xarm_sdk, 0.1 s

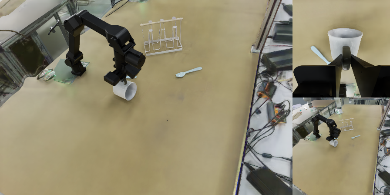R 353 -60 119, -18 4 -98, -17 -99 -1, 13. Camera 799 -608 766, -34 56 -76, 91 41 -10
arm.set_servo_cartesian([353.4, -59.5, 118.7, -179.5, 10.6, -9.8])
arm.set_gripper_position(133)

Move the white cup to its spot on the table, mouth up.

arm.set_servo_cartesian([357.2, -60.2, 124.6, -179.7, 8.5, -9.8])
arm.set_gripper_position(0)
